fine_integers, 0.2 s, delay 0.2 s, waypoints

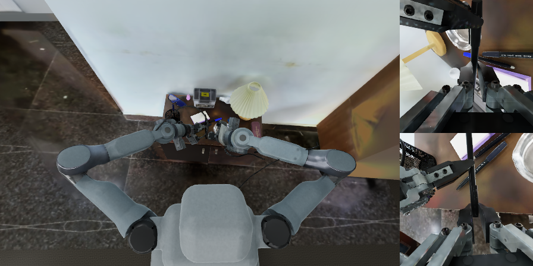R 459 -14 85, 38 46 -80, -1 -87 -50, 11. L 517 -6 83, 41 -65 -64, 0 70 -71, 8. Camera 18 37 1114, 41 -1 -91, -1 -100 1
45886,-1355,8474,-25768,1465,-5113,1063,51654,-555,8338,-2232,25325,-10550,760

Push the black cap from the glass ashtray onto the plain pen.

48658,-1268,8447,-25720,1537,-5125,0,51631,-552,8321,-2224,25368,-10568,0
